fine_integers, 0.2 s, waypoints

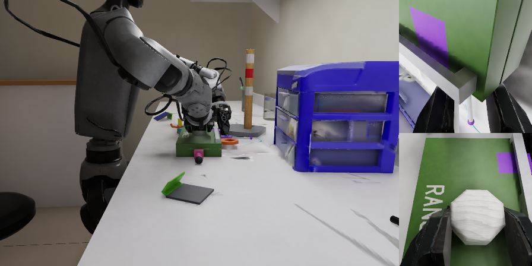R 197 -25 48, 14 81 -58, 99 -16 1, 38. L 286 39 19, 7 -71 -70, 11 70 -70, 19. Camera 85 -795 208, 14 97 -21, 99 -14 0
19653,-2469,4850,-17991,-15304,-9417,3792,28571,3916,1883,1066,28023,-11630,1935

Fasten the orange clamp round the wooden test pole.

19599,-2412,4863,-17959,-15301,-9358,0,28585,5089,3869,1112,27969,-11619,1972
